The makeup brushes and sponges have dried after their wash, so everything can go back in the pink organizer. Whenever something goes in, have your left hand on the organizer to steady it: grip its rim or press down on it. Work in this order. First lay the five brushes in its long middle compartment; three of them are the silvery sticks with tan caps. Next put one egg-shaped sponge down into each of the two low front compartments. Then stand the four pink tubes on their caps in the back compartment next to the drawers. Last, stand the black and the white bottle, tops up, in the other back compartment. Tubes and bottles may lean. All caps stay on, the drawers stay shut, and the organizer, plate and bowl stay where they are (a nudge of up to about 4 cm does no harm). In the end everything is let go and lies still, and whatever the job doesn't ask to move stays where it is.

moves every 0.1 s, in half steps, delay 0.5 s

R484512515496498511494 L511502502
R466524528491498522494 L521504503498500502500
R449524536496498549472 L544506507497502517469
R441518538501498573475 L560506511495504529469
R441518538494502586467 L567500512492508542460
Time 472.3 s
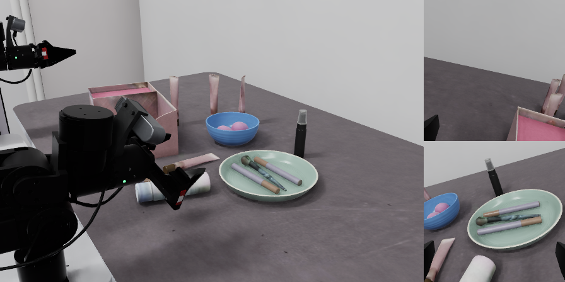C523 R490567401571515569563532429093 L410551516586502551550476417093

R441526538480506592479 L566500510492510550470
R439530538463512587481 L566510508491514556478
R435530539454514580491 L564520506489518560492
R433532537439520562500 L562524506487520561500
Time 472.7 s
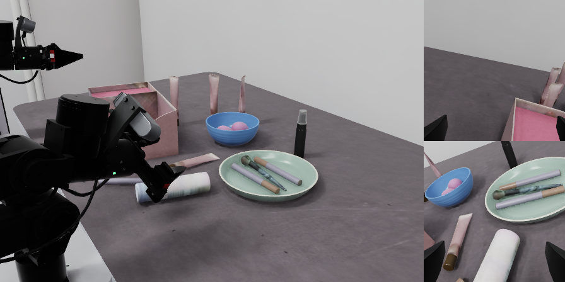C523 R484571407563528572561538431077 L414553516587509549550477416080

R429532538427524548500 L559528505487522561500
R423534541420526521500 L551538504490520552500
R419536541419526499500 L543548505491518544500
R438530528444520489500 L529540505496512525500
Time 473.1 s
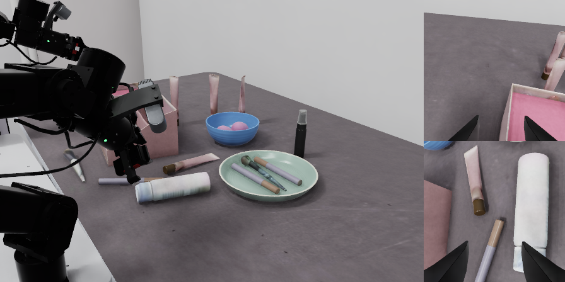C523 R470575417533571563529555422039 L429554519580543541550489414032

R458520515470514489500 L519530505498506512500
R486506500486508490500 L511512502
R499504496493504493500 L509502503
R509502491495504493500 L506498501
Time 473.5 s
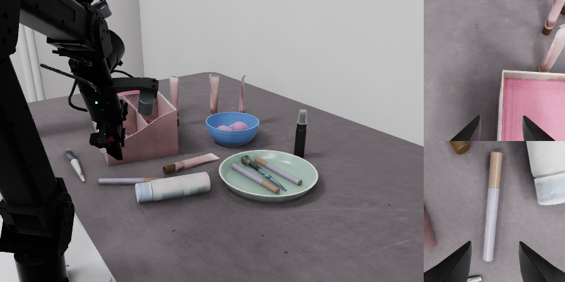C523 R455581428515597520509519402037 L440560520563572528542498409031

R507502491495502495500 L504500501
R507502491495500495500 L504500501
R507502491495500495500 L504500501
R505502493495500497500 L504498501
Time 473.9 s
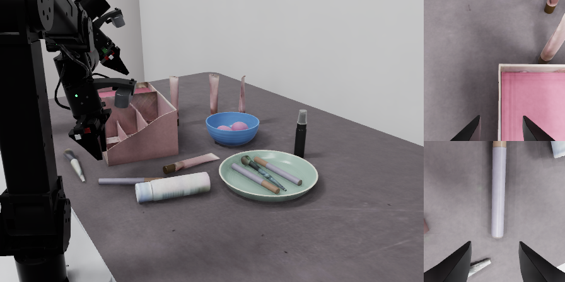C523 R446584433518598503503502400037 L443565521557578524539500408031

R503502495 L504498501
hold
hold
hold
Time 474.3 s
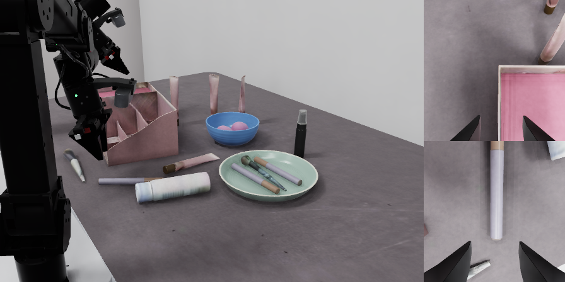C523 R447584432520598502502501400037 L443565521557578524538500408031

hold
R507522503 L509516505
R511544504 L518532509500502498500
R515564506 L522544511
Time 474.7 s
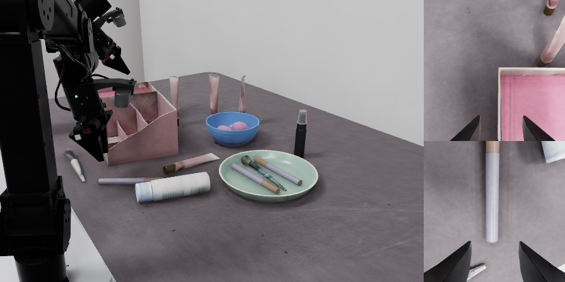C523 R447584432521598500502500400037 L444565521558578524538500408031

R515568508 L522548511
R511556508 L520540509
R508542509 L513532508
R503520506504498499470 L505516503502500500469
R501506504502498500470 L498506500502500500469
R500500502500498500483 L496502501500498500484
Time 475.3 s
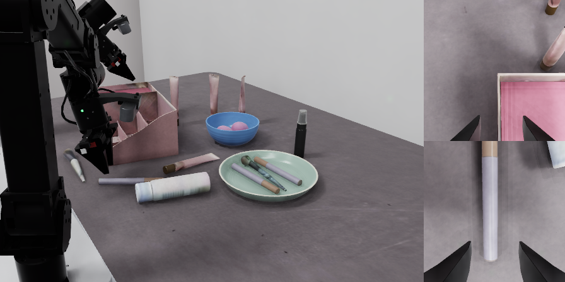C523 R450593432521598499501499400037 L447570523558578523537500407031

R500500500500498500494
R500500500500498500494
R500500500500498500494
hold
